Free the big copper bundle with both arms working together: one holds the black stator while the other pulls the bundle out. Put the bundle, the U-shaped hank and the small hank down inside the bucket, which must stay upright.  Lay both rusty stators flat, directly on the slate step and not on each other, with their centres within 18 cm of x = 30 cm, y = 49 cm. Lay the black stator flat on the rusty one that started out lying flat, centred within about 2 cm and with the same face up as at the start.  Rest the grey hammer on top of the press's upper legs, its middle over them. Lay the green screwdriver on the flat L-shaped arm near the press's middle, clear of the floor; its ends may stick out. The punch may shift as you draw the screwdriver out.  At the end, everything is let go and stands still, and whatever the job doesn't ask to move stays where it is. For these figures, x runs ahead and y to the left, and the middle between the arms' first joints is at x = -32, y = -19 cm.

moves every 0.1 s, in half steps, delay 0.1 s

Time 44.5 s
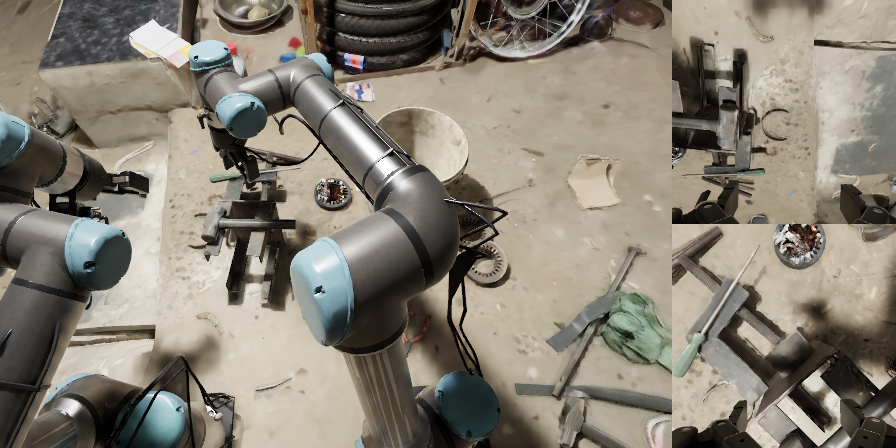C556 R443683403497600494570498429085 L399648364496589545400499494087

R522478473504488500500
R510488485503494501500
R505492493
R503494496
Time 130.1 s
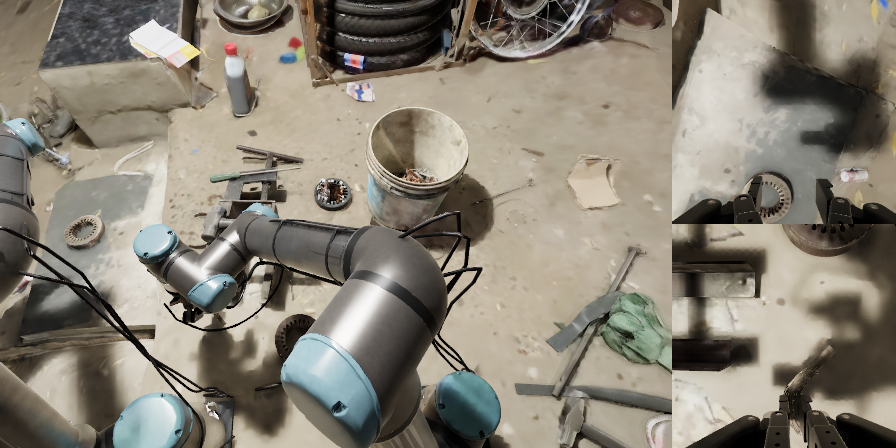C556 R421728340499600501498501400012 L300705389500600500413500451050

R592352460499490498490
R594352459499490498490
R595352461500490500490
R593354461500490500490
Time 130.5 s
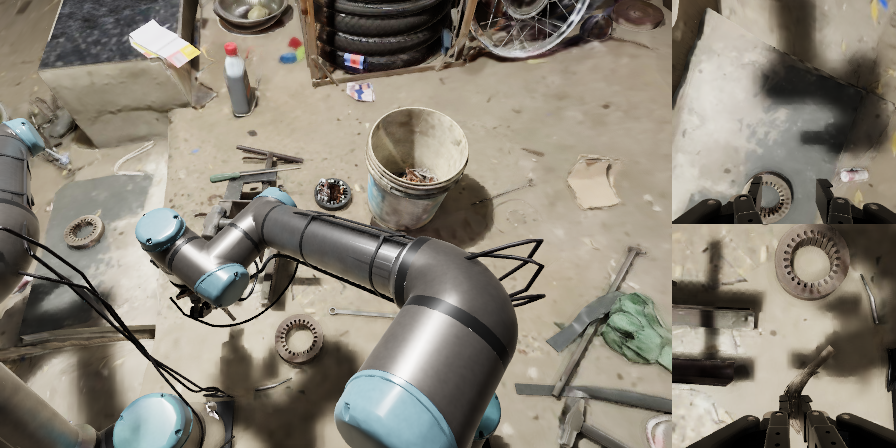C556 R431710335500600500502500400012 L300705389500600500413500451050

R585368463500490500490
R576382468500490500490
R555416475499494498490
R535446486
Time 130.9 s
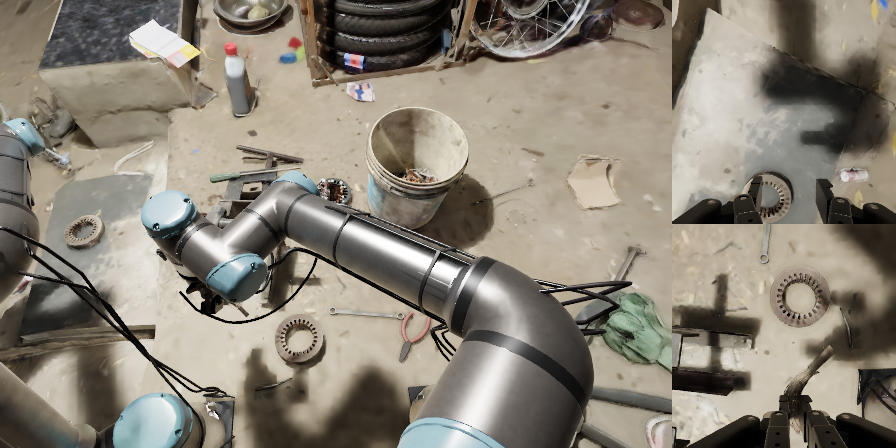C556 R441693331500600500506500400012 L300705389500600500413500451050

R519470492
R510486497
R504494500
hold
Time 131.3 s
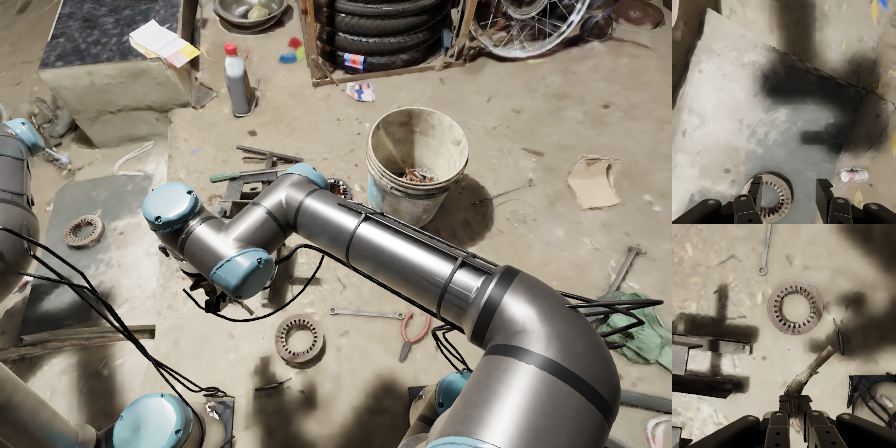C556 R445688329500600500507500400012 L300705389500600500413500451050

hold
R502498512
R509492547
R524482600
R547474663
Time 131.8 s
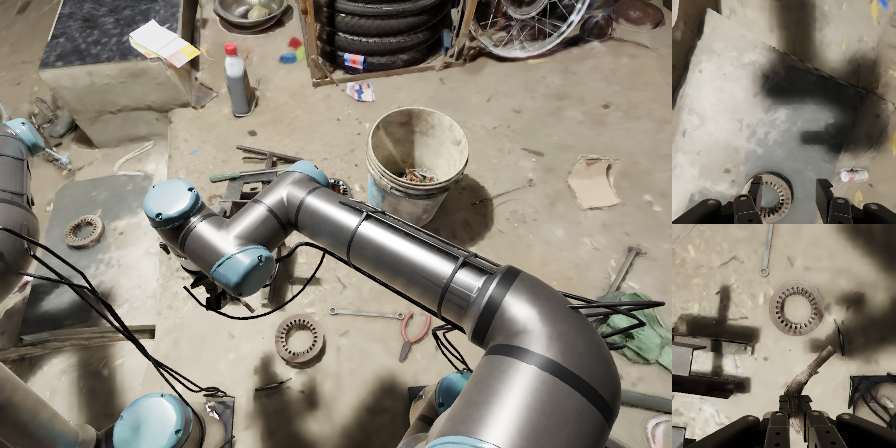C556 R445687331500600500507500400012 L300705389500600500413500451050

R578464726
R569470692
R604462728
R644456759
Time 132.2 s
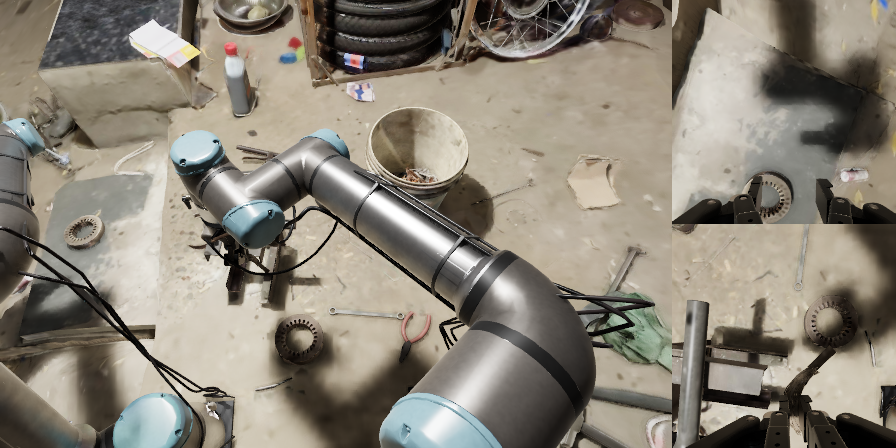C556 R452683353500600500507500400012 L300705389500600500413500451050

R625464712
R673458741
R635472675
R686464702
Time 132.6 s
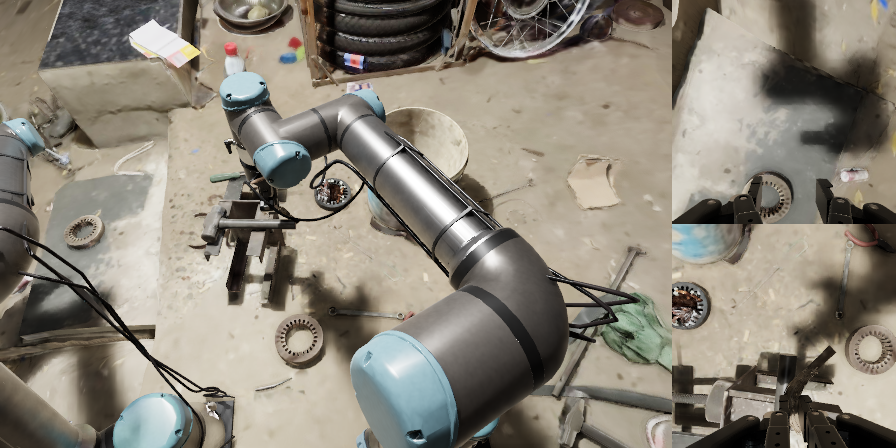C556 R468678381500600500507500400012 L300705389500600500413500451050

R647474650
R699468677
R657476631
R710470650
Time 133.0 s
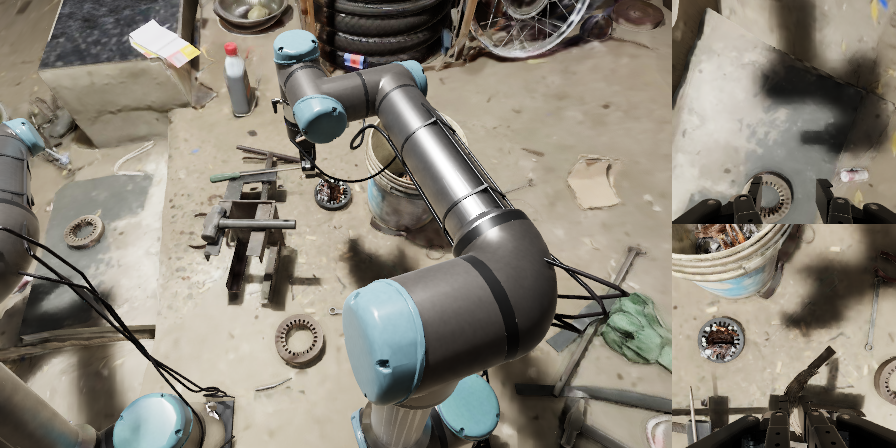C556 R488674402500600500507500400012 L300705389500600500413500451050

R751466654
R710472621
R732472614
R729474597
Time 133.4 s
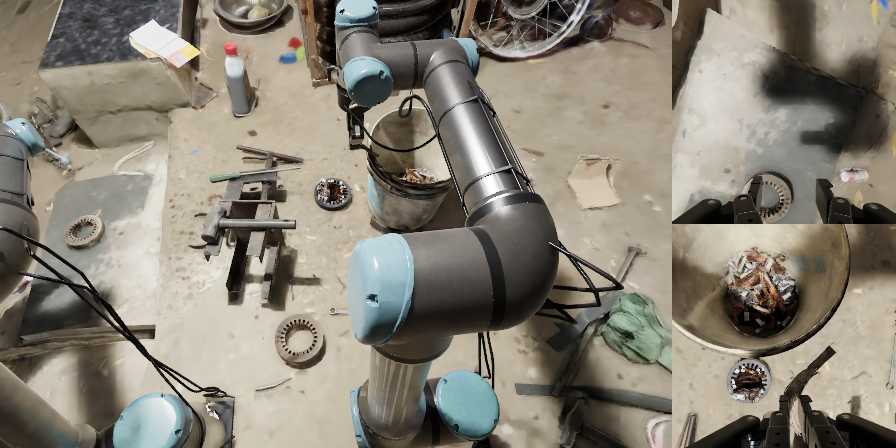C556 R514670420500600500507500400012 L300705389500600500413500451050

R718476580
R680482560
R623488538
R573496522
